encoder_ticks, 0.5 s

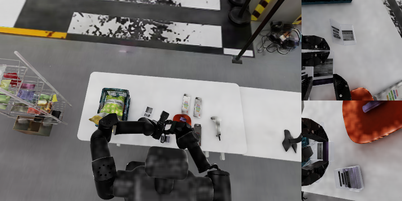R joints -7 -15 28 -97 -153 -37 -56, 390 -31 63, 20 58 -79, -94 33 0, 48. L joints -62 24 -102 -93 106 21 70, 415 41 78, 47 8 -88, -32 -91 -25, 2. Camera 36 59 1457, 37 2 -93, 8 -100 1
1971,1873,2370,939,307,1632,1415,48,1339,2320,885,989,3258,2288,2840,2

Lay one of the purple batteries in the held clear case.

1970,1872,2370,940,305,1633,1417,63,1339,2320,885,989,3258,2288,2840,0
